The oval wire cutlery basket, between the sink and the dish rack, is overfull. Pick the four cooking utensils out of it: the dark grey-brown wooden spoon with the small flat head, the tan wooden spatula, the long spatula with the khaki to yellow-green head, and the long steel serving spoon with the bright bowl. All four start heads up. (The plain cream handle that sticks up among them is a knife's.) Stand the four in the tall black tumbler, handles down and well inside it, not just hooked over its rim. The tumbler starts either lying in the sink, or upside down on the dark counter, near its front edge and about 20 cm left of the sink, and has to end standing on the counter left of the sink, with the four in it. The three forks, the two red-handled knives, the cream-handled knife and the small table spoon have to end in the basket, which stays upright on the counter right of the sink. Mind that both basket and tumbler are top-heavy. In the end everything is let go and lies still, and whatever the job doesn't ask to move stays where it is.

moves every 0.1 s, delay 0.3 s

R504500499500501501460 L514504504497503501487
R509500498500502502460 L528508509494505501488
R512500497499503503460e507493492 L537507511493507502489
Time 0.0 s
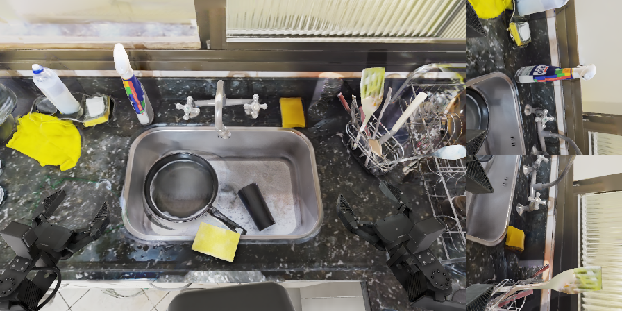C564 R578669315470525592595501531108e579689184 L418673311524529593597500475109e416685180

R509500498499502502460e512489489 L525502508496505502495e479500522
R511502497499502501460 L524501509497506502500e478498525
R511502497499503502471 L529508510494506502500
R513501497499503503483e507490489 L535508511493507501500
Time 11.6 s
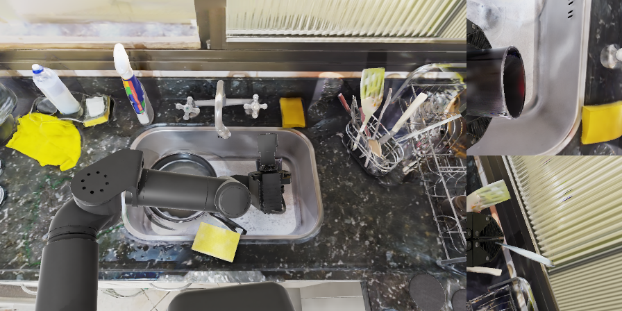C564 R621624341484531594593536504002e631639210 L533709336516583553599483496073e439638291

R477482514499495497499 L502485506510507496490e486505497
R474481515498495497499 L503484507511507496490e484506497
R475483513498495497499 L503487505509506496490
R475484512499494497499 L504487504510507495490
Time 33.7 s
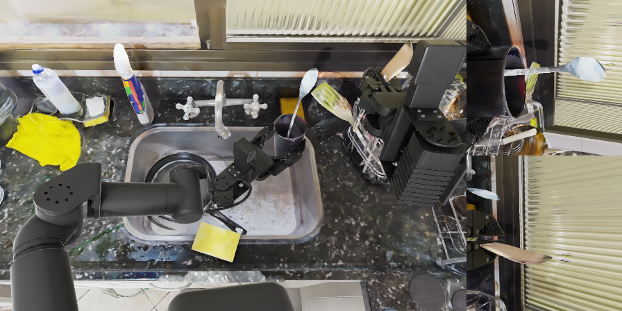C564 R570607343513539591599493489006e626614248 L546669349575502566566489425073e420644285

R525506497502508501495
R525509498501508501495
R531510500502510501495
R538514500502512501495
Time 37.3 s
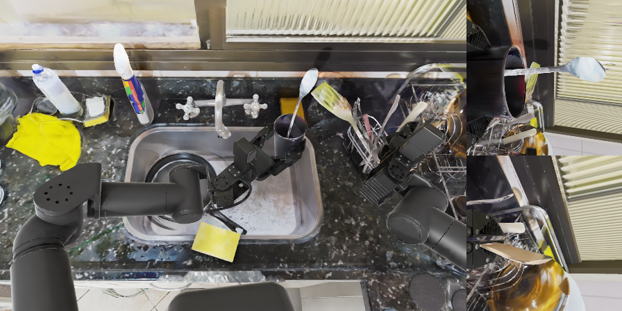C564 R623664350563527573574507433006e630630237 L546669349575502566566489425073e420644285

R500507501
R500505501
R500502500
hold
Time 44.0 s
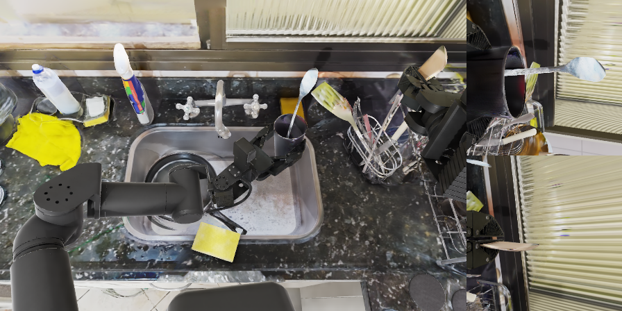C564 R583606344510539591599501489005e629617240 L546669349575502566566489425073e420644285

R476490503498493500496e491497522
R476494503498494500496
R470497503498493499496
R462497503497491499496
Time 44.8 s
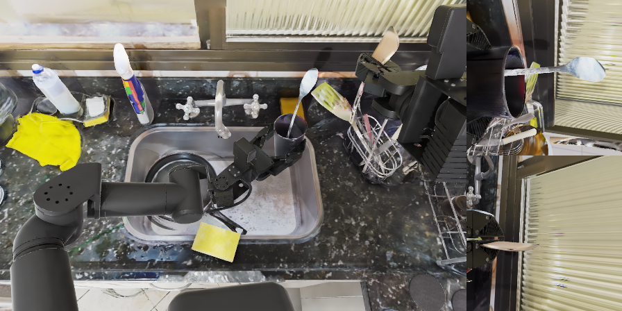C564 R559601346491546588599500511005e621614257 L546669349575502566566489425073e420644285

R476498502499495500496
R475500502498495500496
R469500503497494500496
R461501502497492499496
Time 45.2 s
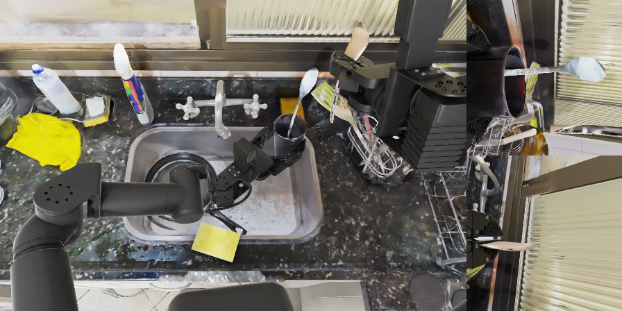C564 R547601347483549586598500519005e617610263 L546669349575502566566489425073e420644285

R475500502498495499496e491487506
R478510502498495499496e496491501
R478517502498495499496
R477520501498495499496
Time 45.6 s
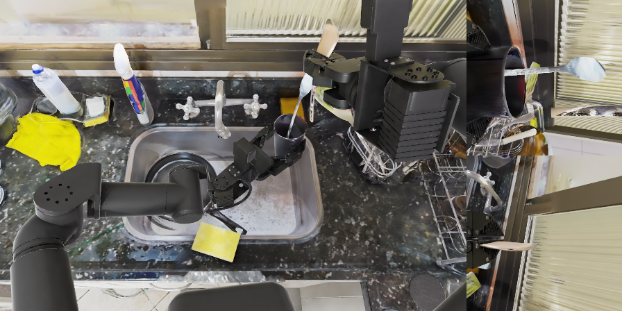C564 R535602348476552582596500528005e612608268 L546669349575502566566489425073e420644285

R489527500499497500496
R502534499
R510540498
R507527498
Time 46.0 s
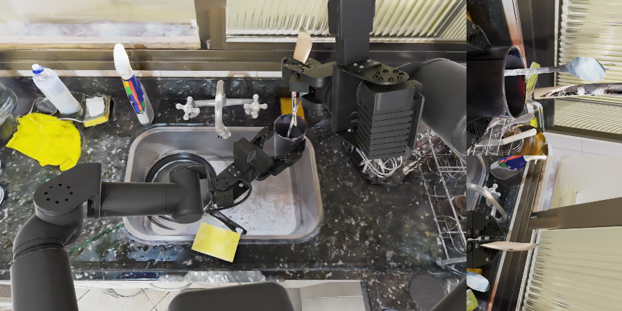C564 R527608348471553580594500534005e611608268 L546669349575502566566489425073e420644285

R506527498
R506532499
R509538498
R507529498
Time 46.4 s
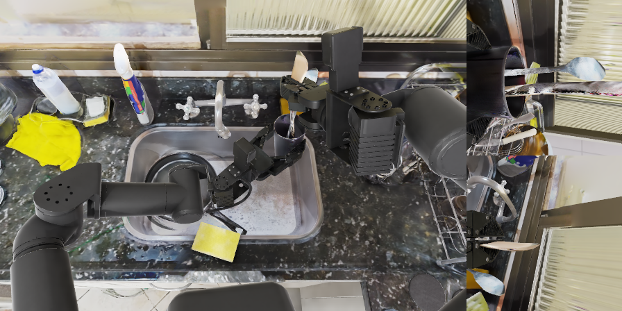C564 R530620348471553580594500534005e616614265 L546669349575502566566489425073e420644285

R506524498
R504522499
R505522499
R504518498
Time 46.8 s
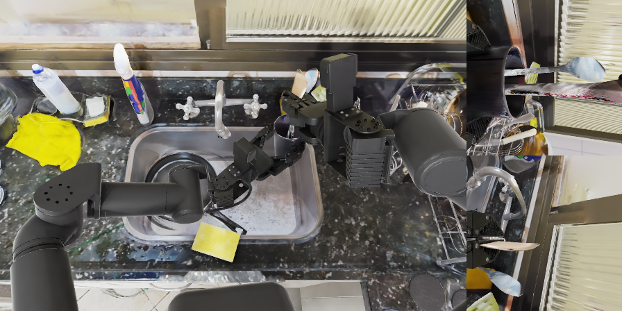C564 R532631348471553580594500534005e619619261 L546669349575502566566489425073e420644285

R504514499
R502512499
R502510499
R502509499
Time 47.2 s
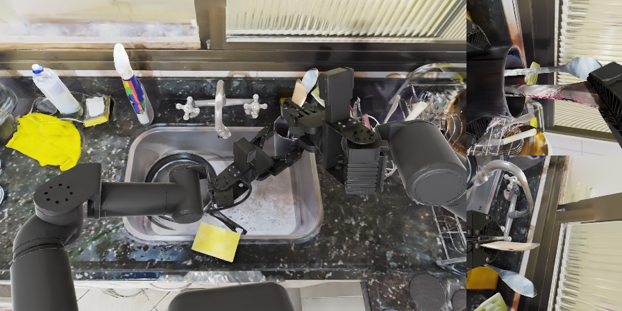C564 R534637347471553580594500534005e621621259 L546669349575502566566489425073e420644285

R503508500
R502508499
R502508499
R501506499
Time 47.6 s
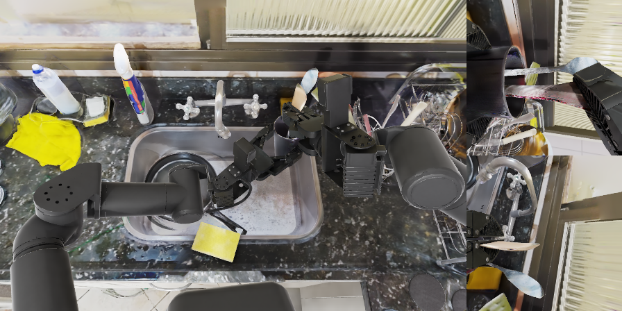C564 R534640347471553580594500534005e622622258 L546669349575502566566489425073e420644285

R501503500
hold
hold
R501501500499500500532
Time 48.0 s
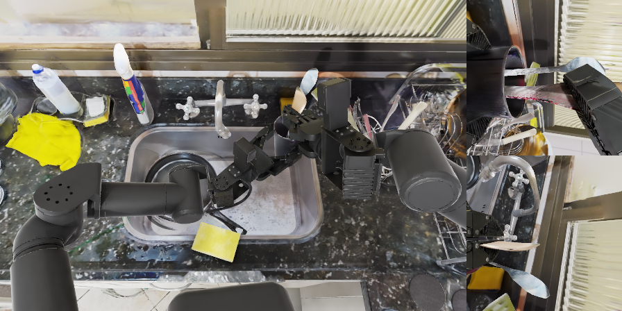C564 R534642347471553579594501534005e622623257 L546669349575502566566489425073e420644285

R501501500499500500532
R501500500500500500527
R500501500500500500511
hold
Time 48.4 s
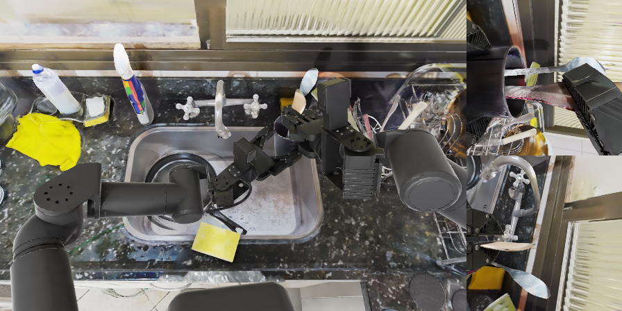C564 R535642347471554579594501534025e622623257 L546670349575502566566489425073e420644285

hold
hold
hold
R509487482500499499500
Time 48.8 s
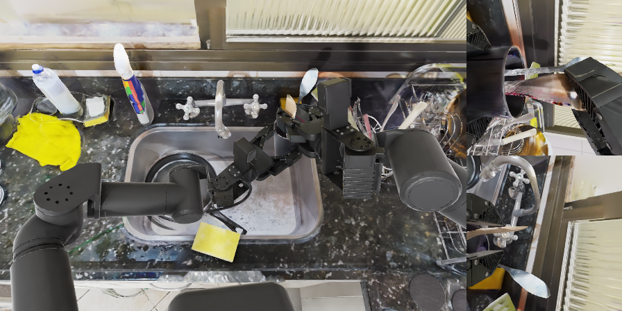C564 R535642347471554579594501534035e623622256 L546670349575502566566489425073e420644285

R517475465
R530479477500497496500
R535496494499494493500
R538505503498494493500
R536509506498494493500
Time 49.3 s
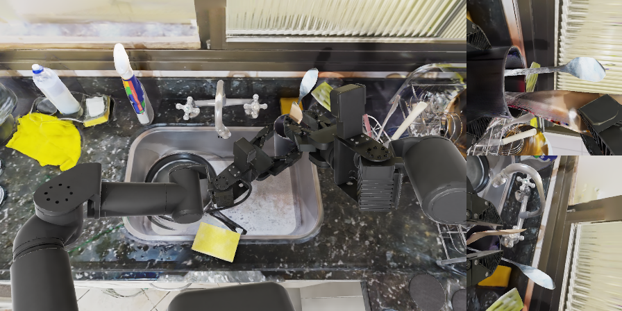C564 R540638338469556577593499538035e626621250 L546670349575502566566489425073e420644285

R535512510497494493500
R534514511497493493500
R522509508498496496500
R522510506498497495500
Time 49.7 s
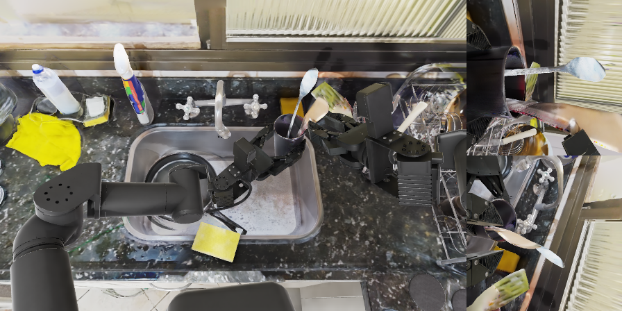C564 R554642340468562571587491548035e628620243 L546670349575502566566489425073e420644285

R527514508497494494500
R533516510497493493500
R522509507498496496500
R520510506498496496500
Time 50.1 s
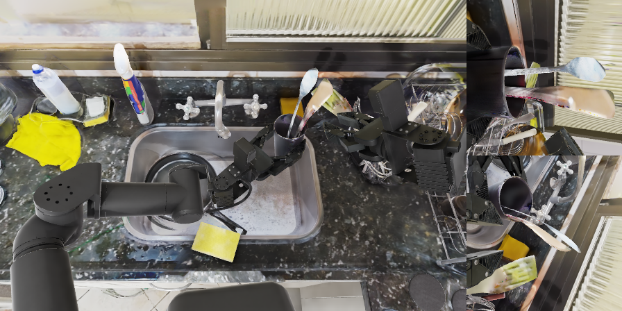C564 R563648343467567566582485555035e629620242 L546670349575502566566489425073e420644285

R527514508497494494500
R531518508496494493500
R521513505498496495500
R516510504498497496500
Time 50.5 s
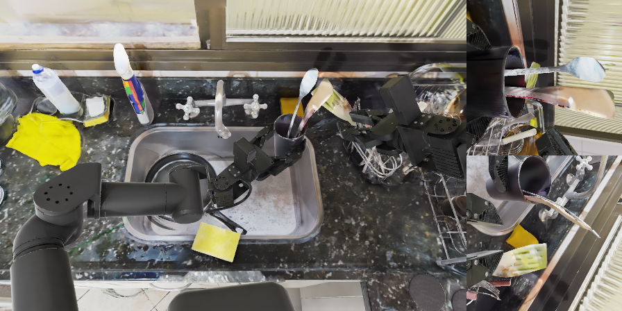C564 R574652347468572562576480563035e629620241 L546670349575502566566489425073e420644285

R517510504498496496500
R515509505498497497500
R513508503498498498500
R511506503499498498500
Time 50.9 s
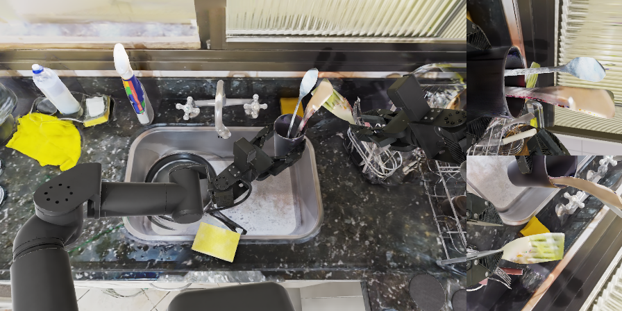C564 R581656349469576558570477568035e630621240 L546670349575502566566489425073e420644285

R509505503
R507505502499499499500
R507504502499499499500
R506504502499499499500
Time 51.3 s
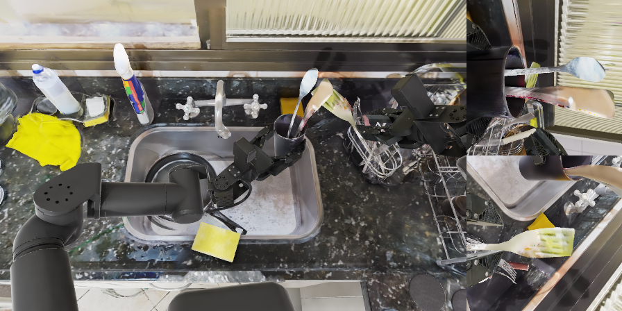C564 R586659351469577555567476570035e630621240 L546670349575502566566489425073e420644285

R506504502499499499500
R505503502499498499500
R503502501
hold
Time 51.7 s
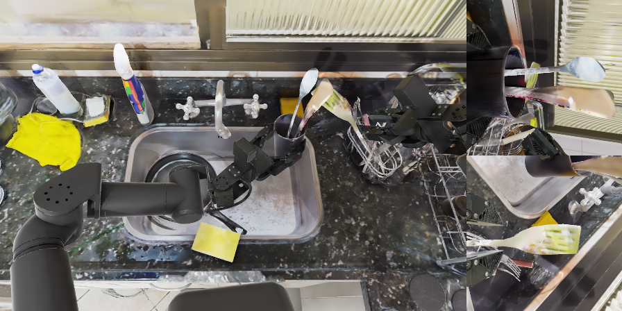C564 R588660351470579554565476572035e630622240 L546670349575502566566489425073e420644285

hold
hold
R501514505
R502528510
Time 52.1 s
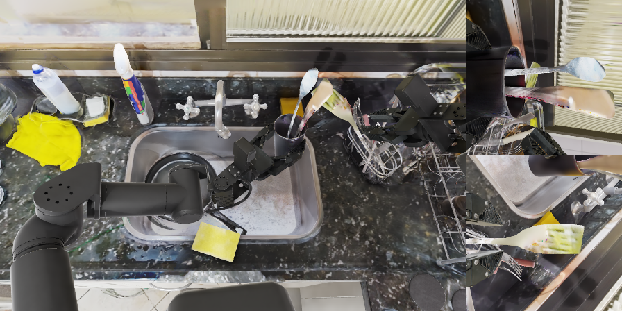C564 R589661351469579553564476573035e630622240 L546670349575502566566489425073e420644285

R502531508
R499526508
R496521510
R495519509
R497512506
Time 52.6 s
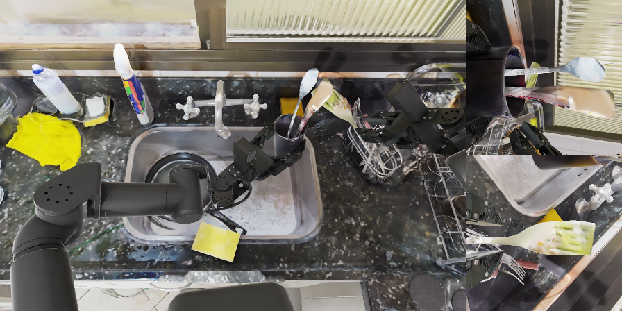C564 R589669355470579553564476573035e629623241 L546670349575502566566489425073e420644285

R498509505
R497508506
R497508505
R497507505
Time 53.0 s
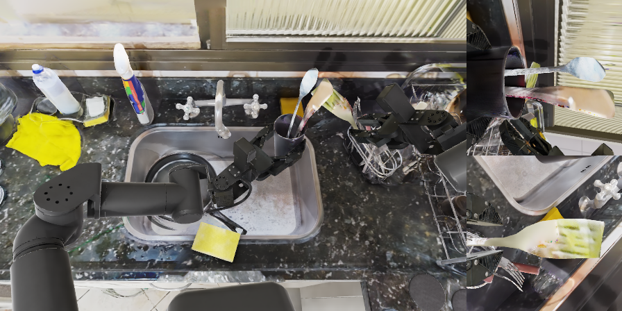C564 R588676358469579553564476573035e628625244 L546670349575502566566489425073e420644285

R498506504
R498506504
R499505504
R498505504
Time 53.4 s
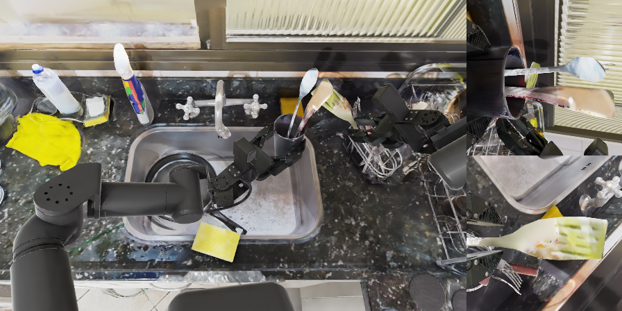C564 R587679360469579553564476573035e628626246 L546670349575502566566489425073e420644285

R499503503
hold
hold
hold
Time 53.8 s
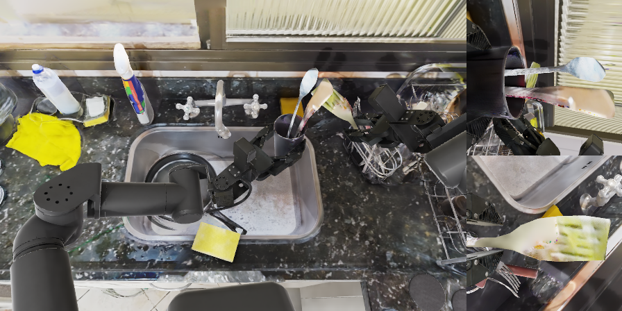C564 R586680361469579553564476573035e627626247 L546670349575502566566489425073e420644285

R500500501501500499465
R500500500501500499465
R499500499500500500474
R500500499500500500488
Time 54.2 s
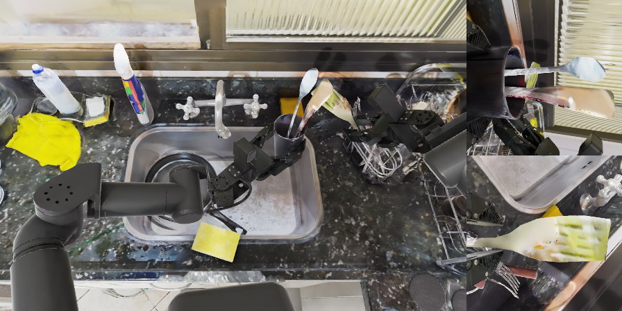C564 R586680361470579554565475572027e627626247 L546670349575502566566489425073e420644285

R500500500500500500488
R500500500500500500488
R493491503
R485482507
R479474511
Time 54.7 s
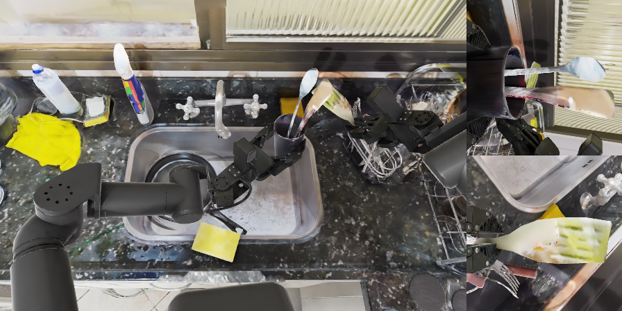C564 R586680361470579554564475572013e627626248 L546670349575502566566489425073e420644285

R479472512
R481468511502500502490
R481463511502500503490
R492453506505500507490
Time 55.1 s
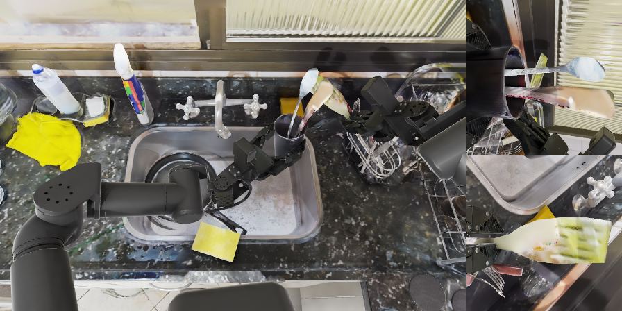C564 R581675363470580553564476573013e625625251 L546670349575502566566489425073e420644285

R501446500507500512490
R513444497508502514490e510499480
R513445496508502514490e509501481
R512447495507501515490
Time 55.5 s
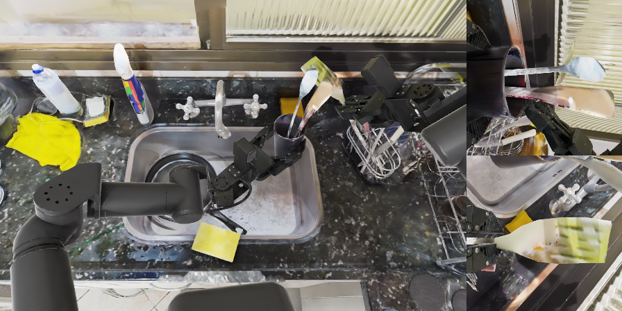C564 R575658365462574556566480572013e624623253 L546670349575502566566489425073e420644285

R515448494507501515490
R512467497505501509490
R507488500502501502490
hold
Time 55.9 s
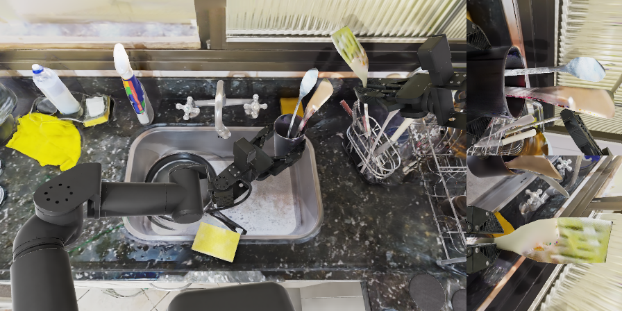C564 R579636363448558563570488570013e627622247 L546669349575502566566489425073e420644285

hold
hold
hold
R485487489502504501490
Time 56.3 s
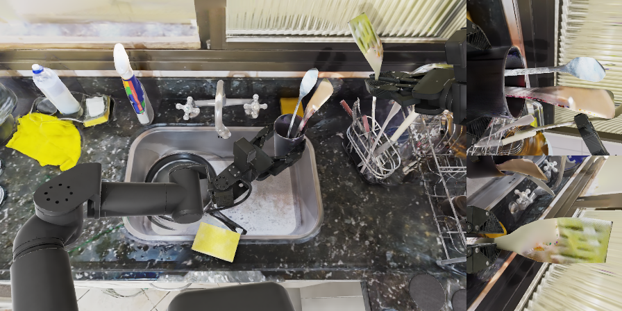C564 R581634363448556564571488569013e628621244 L546669349575502566566489425073e420644285

R470475478503508502490
R462466471504507502490
R463466472504507501490
R464467472504508501490
R462466472505508502490
R465471479504506501490
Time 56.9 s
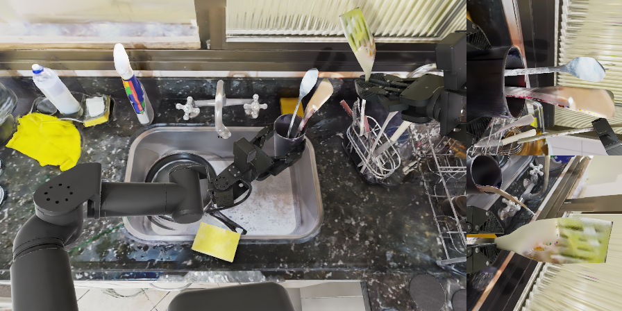C564 R568624353454553572580489559013e628619243 L546669349575502566566489425073e420644285

R468477485504505501490
R469481488503505501490
R468486496502505501490e488497526
R464490505502505501490
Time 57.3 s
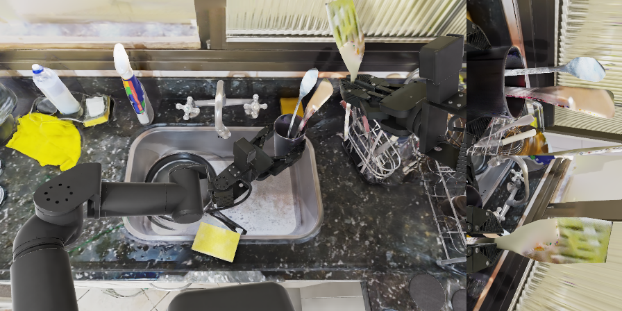C564 R554612344461548579586488550013e626617248 L546669349575502566566489425073e420644285

R462493508502504501490
R465497513502503501490
R467499518501503501490
R468501520501503501490
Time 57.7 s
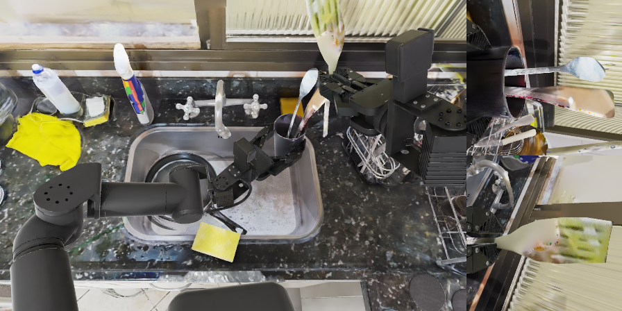C564 R542608345467544583590489542013e621615258 L546669349575502566566489425073e420644285

R473513516501503501490
R480526512
R487528507499501500490
R496530500e501519501
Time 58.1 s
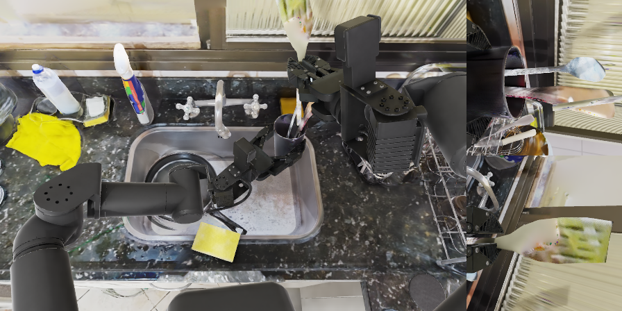C564 R530607352470541586592489537013e614616268 L546669349575502566566489425073e420644285

R503534495e508523493
R507540494
R507540493
R507539493
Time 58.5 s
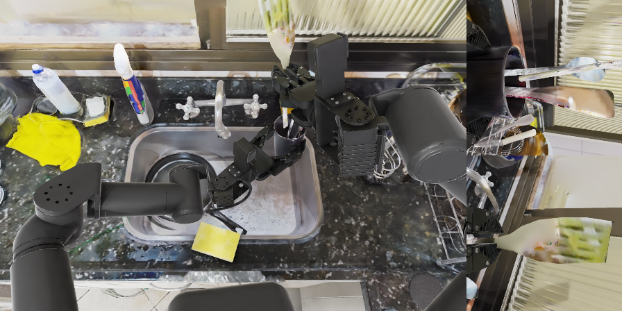C564 R527619353471541586593489536013e614621269 L546669349575502566566489425073e420644285

R506537494
R504526496
R503522496
R503519496
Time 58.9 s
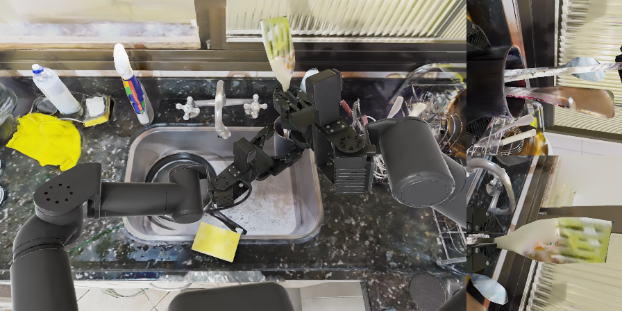C564 R530633351471541586593490536013e618628263 L546669349575502566566489425073e420644285

R503520496
R503517497
R502514497
R502511497e501508497
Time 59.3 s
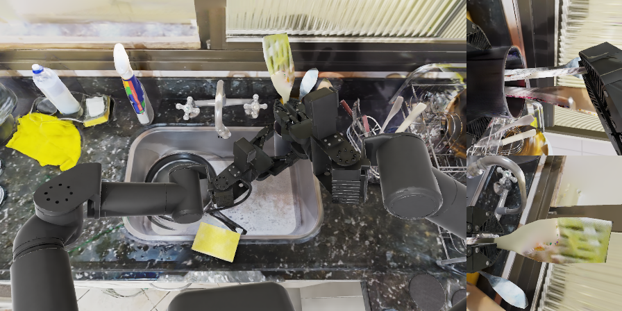C564 R531639350471541586593490536013e620631260 L546669349575502566566489425073e420644285

R501509498e500507498
R501508498
R500508498
R501508498
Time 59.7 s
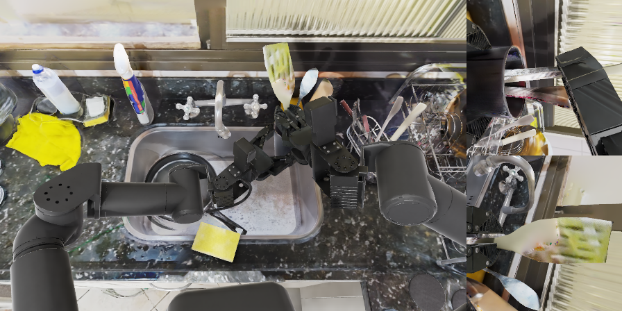C564 R532644349471542586593490536013e622633258 L546669349575502566566489425073e420644285

R501507498
R501504499
R500502499
hold
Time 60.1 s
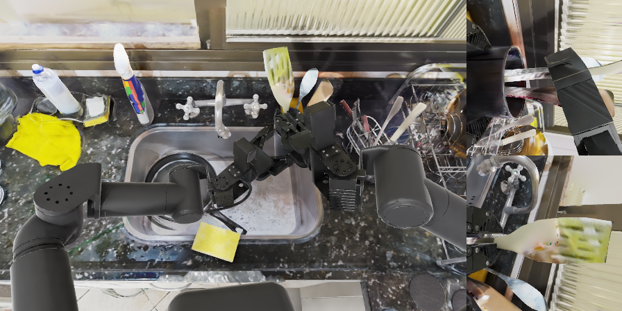C564 R532647349471542586593490536013e622634257 L546669349575502566566489425073e420644285

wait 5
R501500500501501499514
R501500500501501499512
R499501500500500500510
hold
hold
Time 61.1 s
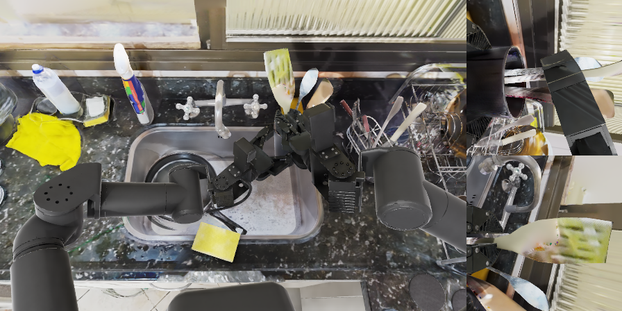C564 R532647349472542586593489536019e622634257 L546669349575502566566489425073e420644285

hold
hold
R504493488
R509486475
